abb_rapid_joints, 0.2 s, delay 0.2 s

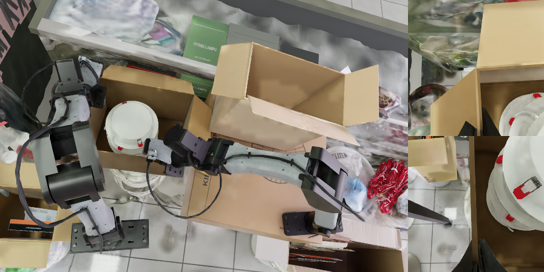R joints 65 122 83 -15 -9 -14, 205 179 35, 11 59 -80, 99 -16 2, 3. L joints 13 106 60 -11 13 22, 435 371 31, 57 -10 -82, -21 -98 -3, 3. Camera -5 206 892, 31 -19 -93, -6 -98 18
T_ROB_R: MoveAbsJ [64.6,121.9,83.3,-15.5,-8.8,-13.5], vmax, fine, tool0;
T_ROB_R: g_MoveTo 3.1;
T_ROB_L: MoveAbsJ [12.9,106.3,60.2,-10.6,13.0,21.5], vmax, fine, tool0;
T_ROB_L: g_MoveTo 3.3;

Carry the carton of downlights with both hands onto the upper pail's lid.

T_ROB_R: MoveAbsJ [64.3,123.8,82.4,-9.2,-10.7,-13.9], vmax, fine, tool0;
T_ROB_R: g_MoveTo 0.0;
T_ROB_L: MoveAbsJ [14.3,108.2,59.1,-5.1,15.7,21.7], vmax, fine, tool0;
T_ROB_L: g_MoveTo 0.0;
